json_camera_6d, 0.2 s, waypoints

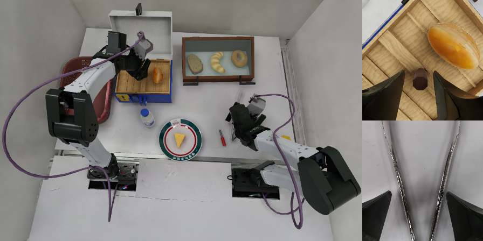R 287 -13 857, 36 -46 81, 88 46 -13, 86. L -173 -226 829, 47 -22 86, 71 67 -21, 41. Camera 839, 2 -31 -95
{"right": {"position": [0.287, -0.013, 0.857], "rotation": [0.314, -0.762, -0.566, 0.880, 0.457, -0.127], "gripper": 0.086}, "left": {"position": [-0.173, -0.226, 0.829], "rotation": [0.532, -0.706, -0.468, 0.707, 0.674, -0.214], "gripper": 0.041}}

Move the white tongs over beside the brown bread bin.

{"right": {"position": [0.285, -0.006, 0.848], "rotation": [0.318, -0.772, -0.550, 0.879, 0.457, -0.133], "gripper": 0.087}, "left": {"position": [-0.173, -0.226, 0.829], "rotation": [0.532, -0.706, -0.468, 0.707, 0.674, -0.214], "gripper": 0.042}}
